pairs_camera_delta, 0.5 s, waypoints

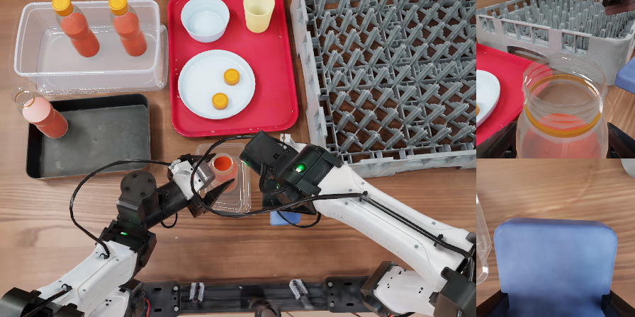R 97 77 795, 2 21 98, 99 10 -4, 50. L -36 24 793, 79 -45 42, 57 79 -23, 60. Camera 890, 0 -30 -95

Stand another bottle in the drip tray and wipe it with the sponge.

R: position x=+14 y=+58 z=+60 rotation rx=-0.5 ry=-2.6 rz=-9.7 grip=-10 | L: position x=-8 y=+15 z=+25 rotation rx=-5.6 ry=-2.9 rz=-1.2 grip=-11
